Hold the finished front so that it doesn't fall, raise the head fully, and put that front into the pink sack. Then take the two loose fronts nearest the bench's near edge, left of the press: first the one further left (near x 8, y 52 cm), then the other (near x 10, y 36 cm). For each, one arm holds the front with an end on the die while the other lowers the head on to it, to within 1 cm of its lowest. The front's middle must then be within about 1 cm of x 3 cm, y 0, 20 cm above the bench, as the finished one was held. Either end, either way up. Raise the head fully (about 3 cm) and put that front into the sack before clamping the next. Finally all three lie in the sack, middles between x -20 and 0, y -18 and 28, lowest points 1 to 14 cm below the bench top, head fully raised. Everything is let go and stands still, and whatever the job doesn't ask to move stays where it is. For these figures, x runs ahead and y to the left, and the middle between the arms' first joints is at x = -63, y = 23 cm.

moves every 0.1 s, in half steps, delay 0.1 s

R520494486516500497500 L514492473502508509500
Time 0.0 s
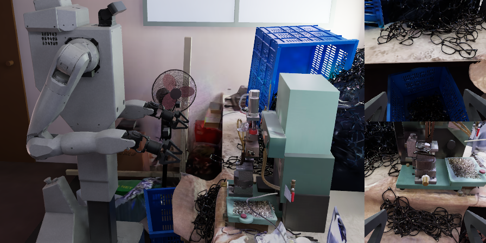C520 R501682630594532491491500400089e344677652 L510690754592539492490504401089e353675764

R538486473533500496500 L527482438504518515500
R559474458545500494492 L547460403505530519500
R569466460550498492492e590530495 L558446389508534522500
R573466457552500490490e593528487 L561444380510532521500
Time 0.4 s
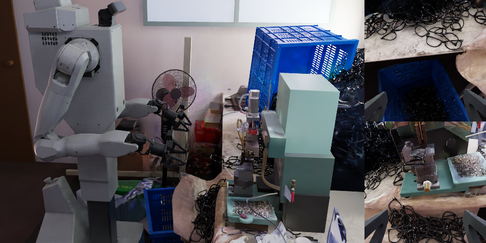C520 R508679623595531499491525404083e353680654 L514690742583553483477504403089e362678767

R572470455550500492495 L561450370507534515500e676516603
R546480474529500494500 L542462404506524516500e693474701
R546478480532500494494e555510485 L540468396510526521500e743444735
R554478478546496493494e566510476 L543472377515530524500e793418724
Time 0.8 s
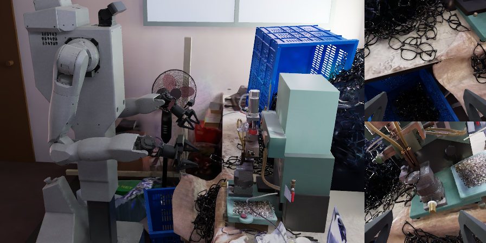C520 R520674615597524507493553416074e371684652 L522681725577557472464502407089e383682777

R564482449550498494491 L543474340516534528500e820410678
R572464442549500493495 L547468317517536530500e838402628
R576460460552498490492e598502483 L547472304519532526495e837404580
R577464467553498489495e590498476 L539480279519530526495e820412526
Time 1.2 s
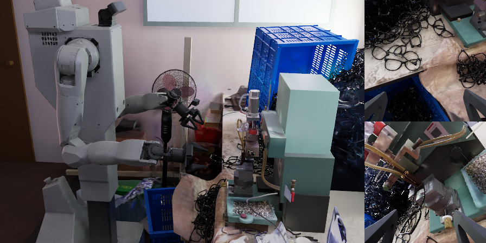C520 R530670605598515515497580440063e386685651 L526677711572559465456499410088e402679789

R572472458552498493491 L530484260517524520500e796426478
R570474446550500494494 L526486242516518513500e770438432
R580470477550498494492e592486491 L518488223511512504500e736454392
R588472502550496497495e582484486 L508490208506504495500e700468355
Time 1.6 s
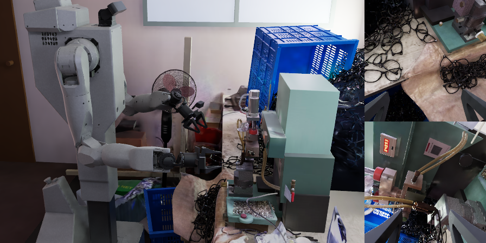C520 R541667595598506517500595469053e402684649 L528675696568562460451498413084e419677790

R565482500534498500495 L499488195502498487500e660480321
R543490490521502503500 L488486191496494483500e620492294
R531490505514500501500e508498469 L488486207493490480500e578498282
R526492515510498499500e490502457 L491486235490488479500e540500281
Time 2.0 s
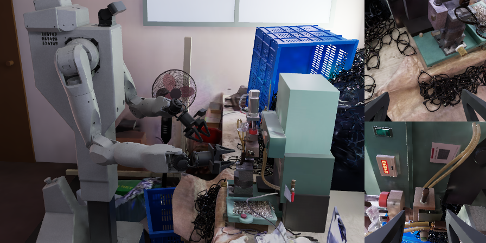C520 R556663595598499519501600497046e416681648 L530676665570560462452500412084e436676774

R508506504 L500494286493486482500e512500304
R495510481 L503500327495486488500e495498326
R497506497e471504454 L503504367496488493500e487498357
R500504506e466504445 L504504402497490497500e482498389
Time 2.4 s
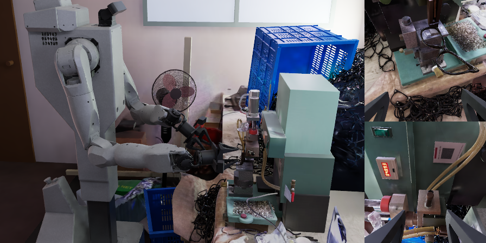C520 R558662595598499519501600500046e415681643 L532677643576555465457501410084e440676753

R494508500 L498500442497494500500e486498433
R491504484 L494496474
R501500507
R504500520
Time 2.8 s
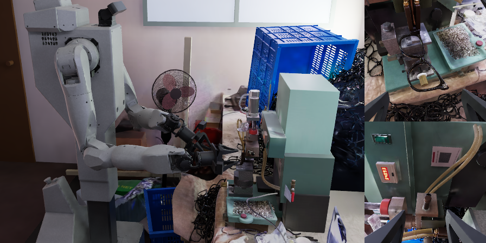C520 R558663594598500518500600499046e411682637 L532677630578553468461501408084e438676739

R501500504
R499500496
R499500496
hold
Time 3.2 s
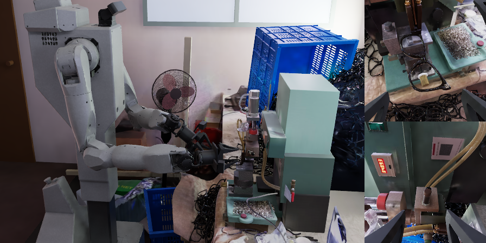C520 R558663597598500521500600500046e411682637 L532678630578553468461501408084e438676739

hold
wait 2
R518502509 L514508486501486504500
R535504517 L527518470504472507500
R549504521 L530520459500482506500
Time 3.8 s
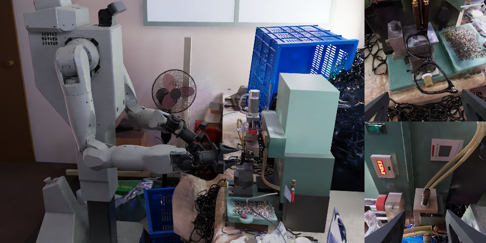C520 R559665597598500520500600500046e412682637 L535679632580555475469502405084e437675736

R555488516e536488480 L528514458e494488443
R547484510500500497494e532488476 L534518484500502500494e497492469
R538490505499498498494 L534518500501498502494
R526496494500502500487 L518514490498502501487
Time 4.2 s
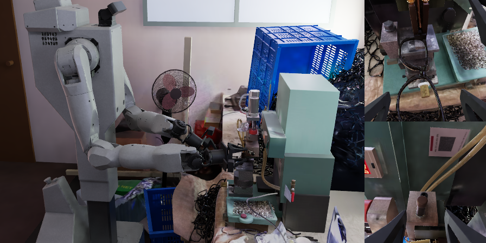C520 R568665602598500521500600500042e417680635 L541683627580556479474501404080e436673725

R521496500500500500490 L514510488500502500490
R514494504500500500465 L511498491500500500460
R511496504500500500471 L506494492499500498463
R505498503500500500485e501498492 L502492493499500498477
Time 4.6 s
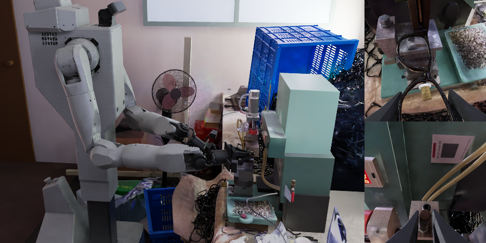C520 R571664600598499520501600501016e420679634 L543686626580557479473501404054e437673725

R504502502498500501488e499498490 L502494493499502498480e494500490
R504502502498500501488 L502494493500502500480e494500490
R506500500498500501488 L499494493500500500480
R505502503 L498496494
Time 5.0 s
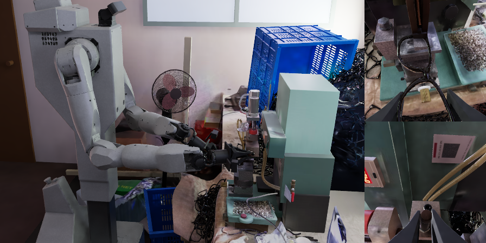C520 R571664600598499521501600501013e419679632 L544686626580556479473501404050e437672723

R505502503
R505502503
R505500503
R505502503
R505502503
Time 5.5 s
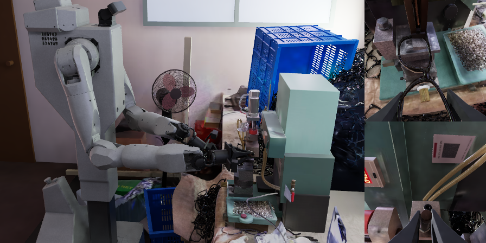C520 R571664600598499521501600501013e419679632 L544686625580556479474501404050e437672723

R505470503499500498490
R505438503
R507422502500500494490
R507404502503500485490
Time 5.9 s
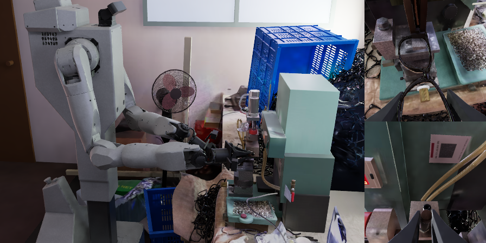C520 R571664600598505520495600500013e420679633 L544686625580556479474502404050e437672723

R507388502503500479490
R508374504504498473490
R508358504504498471490
R508344504506498466490
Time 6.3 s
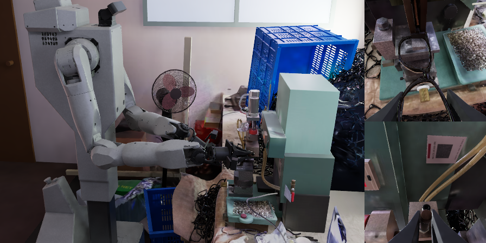C520 R571664600598509519491600500013e420679634 L544686625580556479474502404050e437672723

R507330505506498464490
R505318503505496462490
R505310503505496462490e532486486 L501502504
R504310505505496459490
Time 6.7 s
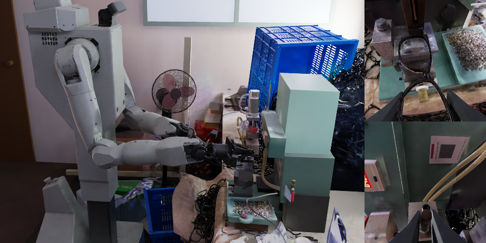C520 R571661600598511518489599500013e421678634 L544685625580556478473501404050e437672722

R505316503505496459490 L501502504
R505322503505496459490
R505330503506496461490
R505336503505496462490
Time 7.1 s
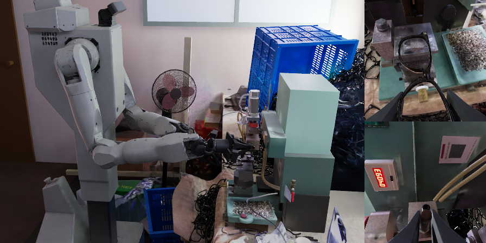C520 R571656600598511518489599500013e422678634 L544685624580556478473501404050e437672722

R505338503505496459490
R505338503505498459490
R505338503505498459490
R505338503505498459490
R505346503503498461490
R504346505503498461490
R505386503504498465523 L478494505498506494490
R508424504504498468523 L457490510495510488490
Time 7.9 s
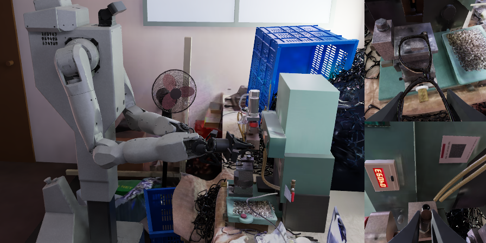C520 R571656600598512519488599500015e422678633 L543685624580556478473501404050e436673724

R507456502502498472535 L436498523497518487490
R505502503501498483517 L425510532498524491490
R504530502500500494515 L417524547504538502490e468532611
R501558502500500506508 L413532555509548508490e484522626
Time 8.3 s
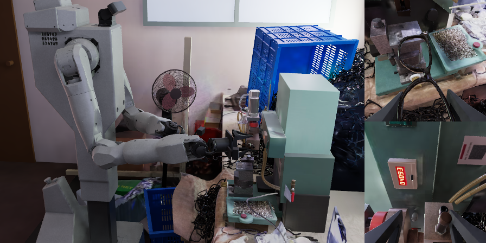C520 R572651600598498520502600501054e422678632 L529683626578549463457499410050e432678738

R500564503498500510500 L414558559511546509490
R498572501498500513500 L414582557512548511490
R498570501498502513500 L431616545511540509490e518490618
R497564500498502513500 L455640540510528505490e514488591
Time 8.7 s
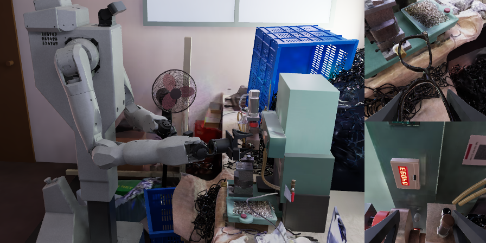C520 R572651601598494521506600501059e422678632 L512693634560556443432499427050e430680758

R497556503498500513500 L489650530507512502490
R497556503498500513500 L507648520
R497554503498500513500 L505632503
R496552501499500514500 L499628498
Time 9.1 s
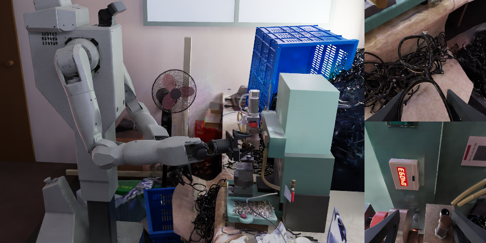C520 R572651601598494520506600501059e422678632 L509719639554559440426500433050e431679768

R497534500498500510500 L499596496e481510469
R498530501499502508500 L499568496e482508473
R498528501499502508500 L496540495
R497526503498500507500 L498526494
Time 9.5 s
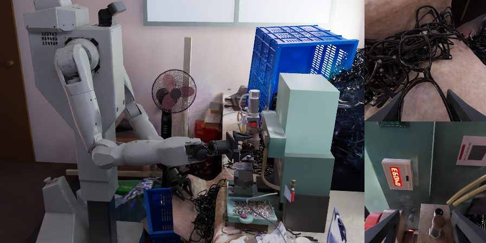C520 R572653601598496521504600501059e422678631 L509741640554560441426501433050e428680764

R497526500498500507500e492502494 L502514496499500498514
R497528500499500508500 L502506496499500498511
R497530500499500508500 L500502497500500500517
R497532500498500507500 L499498496500502500509
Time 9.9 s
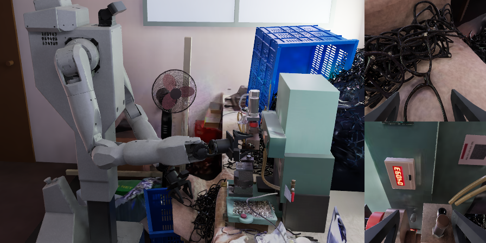C520 R572652601598496521504600501059e422678631 L509743639554559440426500433061e427681762

R497532500498500507500 L499498496500502500505
R497532500498500507500
R497526500
R498522501
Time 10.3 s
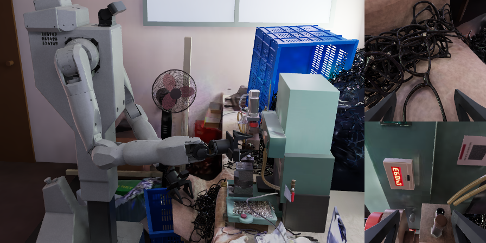C520 R572653601598497521503600500059e422678631 L509743639554559440426500433067e427681762

R498512501
hold
hold
hold
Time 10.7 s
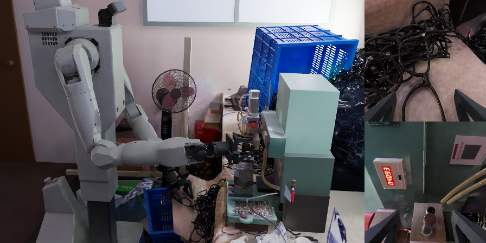C520 R572655601598499521501600500059e421678631 L509743639554559440426500433067e427681763

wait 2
L500468503
L500436506
L503408510
L510404521
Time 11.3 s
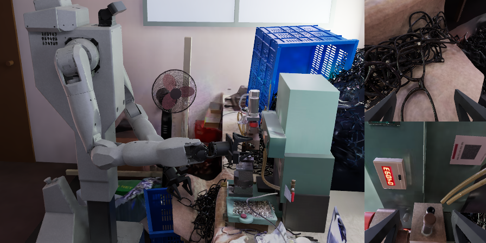C520 R572655601598499521501600500059e421678631 L507737638553559439424500434067e428680764

L519410541503502500500
L528412555503506500500e515486555
L555436587504512499500e533474577
L572462610504516499500
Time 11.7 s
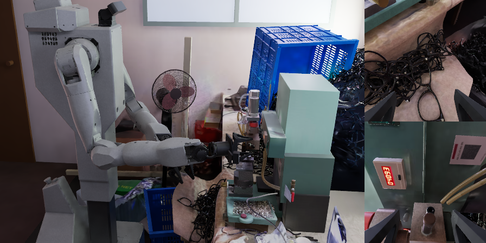C520 R572655601598499521501600500059e421678631 L510716644549559437422499438067e431678773

L581490628507520499500
L593502639507520499500
L593500636506520498500
L593500636509518498500
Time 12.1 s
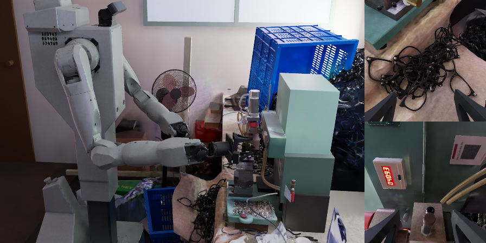C520 R572655601598499521501600500059e421678631 L521713662539561431413499450067e440670790

L590502631507518499505e538444567
L585504629507520499505e535448554
L588502630506520498500
L584506631507520499500
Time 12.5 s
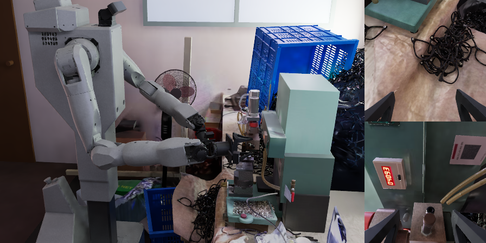C520 R572655601598499521501600500059e421678631 L538713688525563427406499467071e450657803

L592498631506518498500
L593494629506518498500
L589496627507520499500
L587498625507520499500
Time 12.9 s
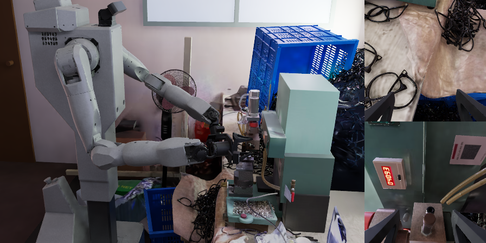C520 R572655601598499521501600500059e421678631 L553714712512566425401499484071e458648808

L586504608504522499505e552478459
L560502562502512499505e534492463
L547506531499512498500
L524508516497514500500
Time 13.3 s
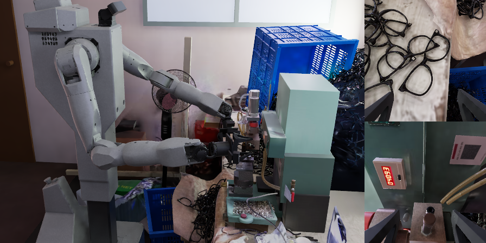C520 R572655601598499521501600500059e421678631 L567714733505569428400501494075e467643804

L529522510500512500500
L524526498500516500500
L524522485499512498500
L515512471497510500500
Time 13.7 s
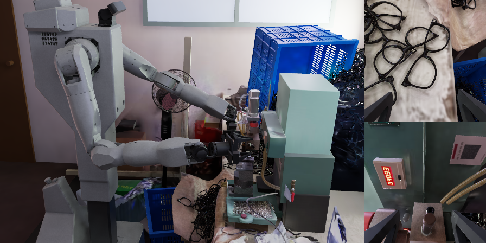C520 R572655601598499521501600500059e421678631 L571720735494568427400499507075e474642792

L505506481497506500500
L505502493
L502500506
L501500507
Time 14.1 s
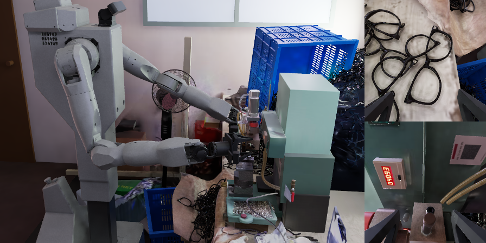C520 R572655601598499521501600500059e421678631 L572721730491567426401499512075e478642784

L501500507
L502502509
L502500506
hold
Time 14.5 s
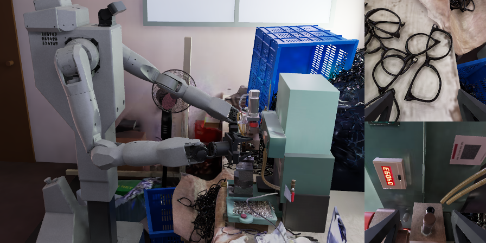C520 R572655601598499521501600500059e421678631 L572721731491567426401500512075e478642784

hold
L497516497
L495532488
L493536477
L491532458
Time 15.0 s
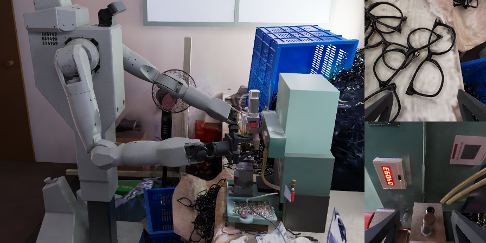C520 R572655601598499521501600500059e421678631 L572723732493567426400500510075e478642782

L493524461
L496522467
L494518484501500502495
L494514492501500502495
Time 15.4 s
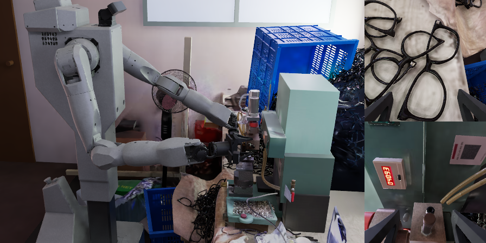C520 R572655601598499521501600500059e421678631 L571728726492567426401500511075e479644776

L490510495500500500489
L489508496500502500493
L482512500500502500490
L483512504501500502493
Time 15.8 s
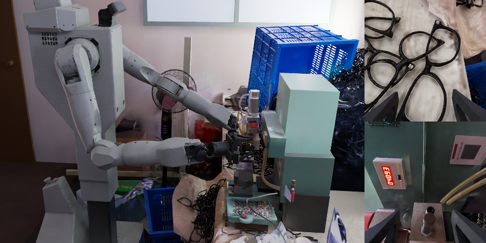C520 R572655601598499521501600500059e421678631 L571729725492567426401501511061e478645776

L482512507501500502492
L487508506
L491506502500500500476
L494506500501500502478
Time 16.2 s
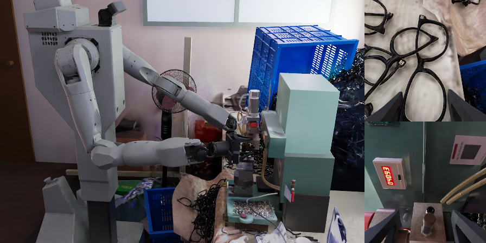C520 R572655601598499521501600500059e421678631 L568731726492567426401500511052e476646779

L497506500501500502483
L496506498501500502483
L497502497500502500483
L496502498
L497504500
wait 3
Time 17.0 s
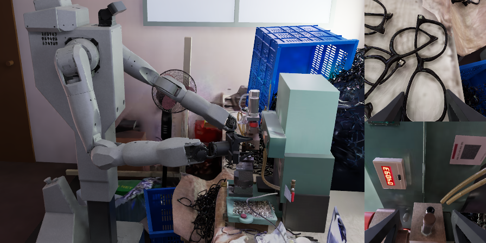C520 R572655601598499521501600500059e421678631 L568731726492567426401501511048e476646779

hold
L499484498
L498464501501498502490
L501450504500496500490
L507444515499494498490
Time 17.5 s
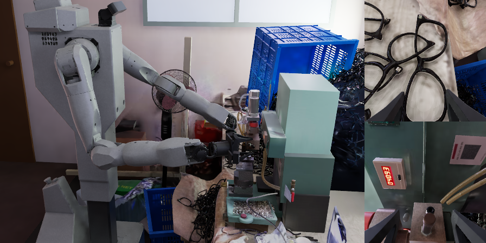C520 R572655601598499521501600500059e421678631 L567729724491568427401499512048e475646782

L511440519499490498490
L514436517497488500490
L518432521497484500490
L523432525497482497490
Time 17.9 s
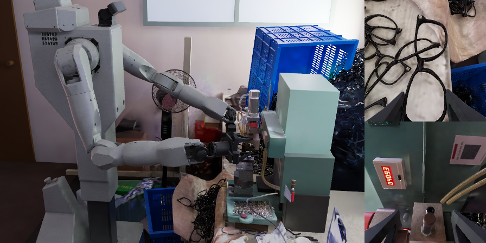C520 R572655601598499521501600500059e421678631 L568719727495568427400499507048e473643792

L527434532497480497490
L532440538497476500490
L534442537498472501490
L532444535497470500490
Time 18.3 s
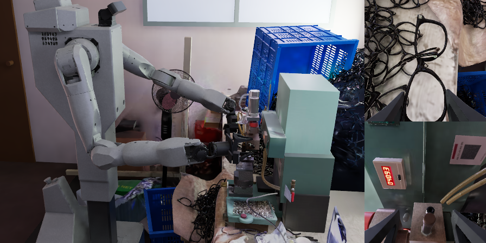C520 R572655601598499521501600500059e421678631 L574706732508568427401500489048e470640802

L519434523497470500490e470500541
L506430516499472498490e465502545
L494442505499480498490
L491456505498484501490
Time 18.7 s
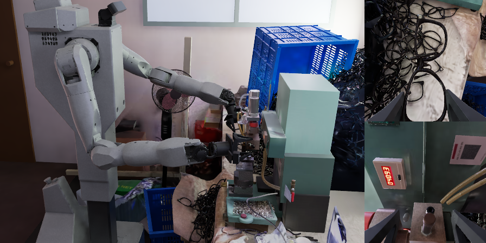C520 R572655601598499521501600500059e421678631 L579694736523567429404501470048e466639809

L495466504498488501490
L498470504497492500490
L501478504
L501486504
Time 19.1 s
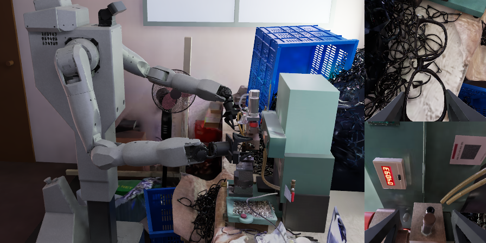C520 R572655601598499521501600500059e421678631 L578688736528568432407500463048e462639813

L501492504
L501492502
L501492502
L503492503
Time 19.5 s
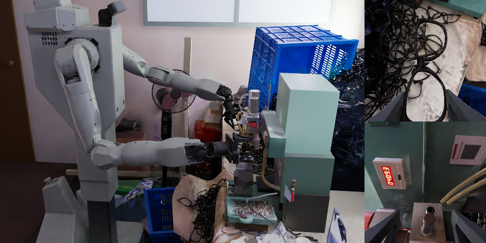C520 R572655601598499521501600500059e421678631 L578688736528567432407500462047e462639814

L503492503
L501496502
hold
hold
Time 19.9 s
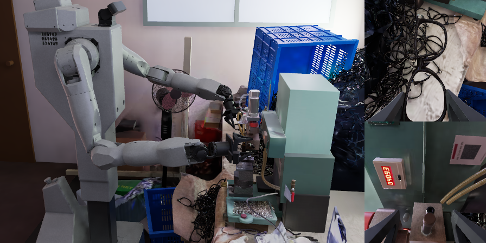C520 R572655601598499521501600500059e421678631 L578687737528567431408500462047e462639814

hold
L484494474503496500490
L469490450505492503490
L443488417504494505490
L434490406507492505490
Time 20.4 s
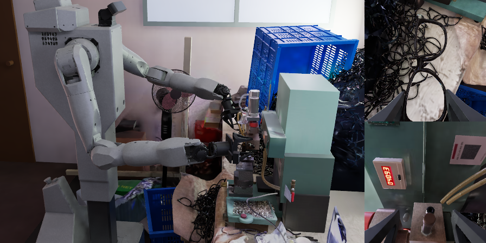C520 R572655601598499521501600500059e421678631 L575685732531569435410501457047e460640815

L427488394505490506490
L424486389505490506490
L426486387505492506490
L427486389505492506490
